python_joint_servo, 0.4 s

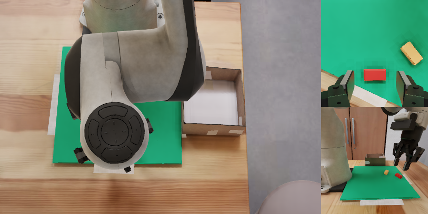R joints -18 -7 23 -165 -4 145 117, 286 6 61, -23 -11 -97, -45 90 1, 46. Camera 517 98 896, -34 -1 -94, -3 100 0
arm.servo_j([-0.313, -0.124, 0.399, -2.886, -0.077, 2.530, 2.040])
arm.gripper.move(0.046)

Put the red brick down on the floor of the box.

arm.servo_j([-0.324, -0.102, 0.404, -2.886, -0.103, 2.550, 2.059])
